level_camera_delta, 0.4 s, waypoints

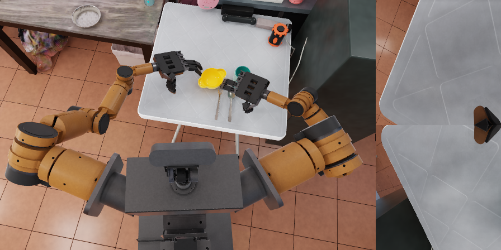R 300 1287 615, 28 96 4, 32 -6 -95, 149, tips -96 -47 167, -179 -203 121, -154 -225 120, -37 -90 43, -19 -109 35. L -35 1301 711, -1 96 -30, 48 26 84, 151, tips -94 46 167, -176 202 123, -160 232 110, -36 90 43, -18 109 36. Camera 1345, 1 94 34, 100 -1 0

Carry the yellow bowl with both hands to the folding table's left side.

R491449504500500500501t500500500i500500500m500500500r500500500l500500499 L492450500500499501500t499500500i501500501m500500500r500500500l500500500
